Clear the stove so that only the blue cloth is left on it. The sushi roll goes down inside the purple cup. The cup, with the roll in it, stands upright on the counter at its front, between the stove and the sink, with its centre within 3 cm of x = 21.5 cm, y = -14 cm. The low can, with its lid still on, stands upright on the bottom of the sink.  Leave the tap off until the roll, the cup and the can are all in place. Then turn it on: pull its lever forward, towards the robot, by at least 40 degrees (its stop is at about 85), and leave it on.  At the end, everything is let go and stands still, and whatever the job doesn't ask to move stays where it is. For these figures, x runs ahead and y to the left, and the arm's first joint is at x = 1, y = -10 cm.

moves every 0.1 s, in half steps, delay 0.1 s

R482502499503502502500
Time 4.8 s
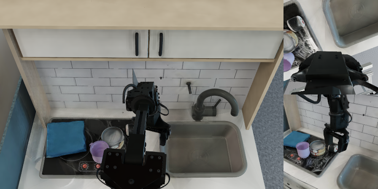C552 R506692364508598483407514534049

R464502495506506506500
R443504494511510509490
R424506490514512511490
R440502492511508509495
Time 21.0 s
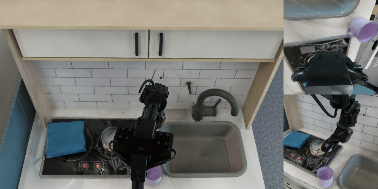C552 R498703368471591469501533595033

R501490447481500470490
R504490451482500468490
R506490455484498468490
R507490460489500468490
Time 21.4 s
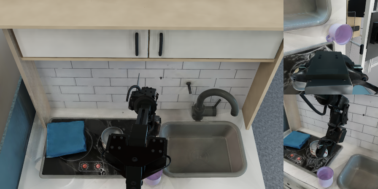C552 R500701359493590458512543590033

R508490463490500466490
R512490468493500465490
R511490469494500466490
R511490474495498465490
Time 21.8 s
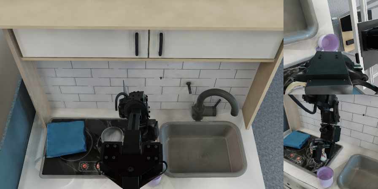C552 R503698353515587454526542587033

R509490477498498464490
R506490482500498465490
R506490485503498464490
R506490490504496465490
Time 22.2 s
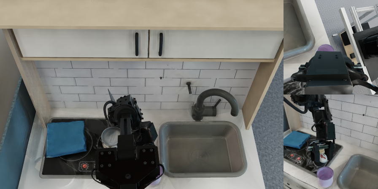C552 R505695351538581455538531587033

R505492491506496466490
R503492495509496466490
R502492497509494466490
R503494495509492468490
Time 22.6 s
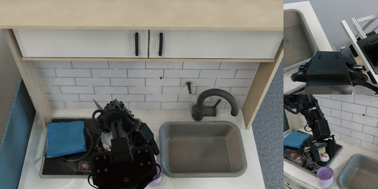C552 R506693351559571461543513589033

R503498495513492470490
R500506496508494482490
R498514496501496494490
R500518496
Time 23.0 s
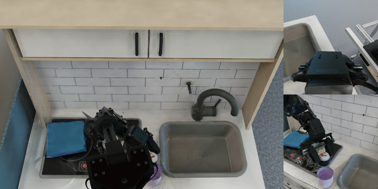C552 R507692350569564467543500590033

R499522497499498497490
R499522497
R499516497
R499510497
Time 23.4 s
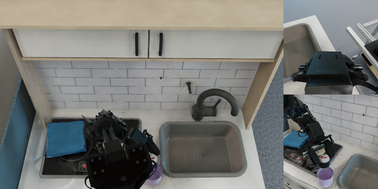C552 R507694350570563468543499590033

R499510497
R500510496
R499510497
R498506499
R498504499
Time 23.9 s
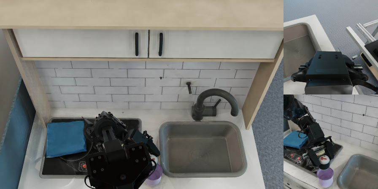C552 R507695350570563468542500591033

hold
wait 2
R500512500
R501522498
R501524498
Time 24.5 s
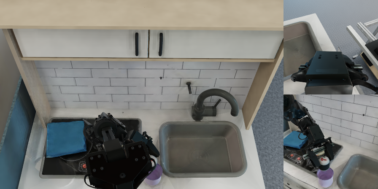C552 R506698350570564468542499591033

R501518498
R503516499
R501510498
R501508498
